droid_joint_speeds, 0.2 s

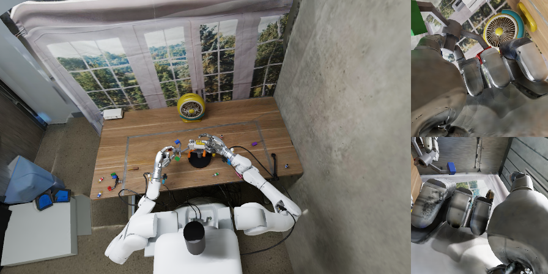R joints -57 -57 -23 -119 75 7 17, 473 -47 373, -14 87 48, -85 -35 39, 37, tips -39 -142 239, -37 -189 239, -11 -149 138, 8 -150 135, 27 -154 126. L joints 77 37 15 -110 -11 -24 20, 488 119 251, 40 -91 9, 92 39 -8, 15, tips -50 155 230, -50 179 231, -27 152 133, -6 155 129, 17 164 122. Camera -182 -35 1406, 55 -3 -84, -7 -100 -1

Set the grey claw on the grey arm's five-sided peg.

[-0.13, -0.12, 0.16, 0.27, 0.16, 0.08, 0.40, 0.58, 0.000, 0.000, 0.000, 0.000, 0.000, 0.000, 0.000, 0.000, 0.000, 0.000, 0.000, 0.000, 0.000, 0.000, 0.000, 0.02, 0.19, -0.11, -0.24, 0.01, 0.49, 0.00, 1.00, 0.000, 0.000, 0.000, 0.000, 0.000, 0.000, 0.000, 0.000, 0.000, 0.000, 0.000, 0.000, 0.000, 0.000, 0.000]
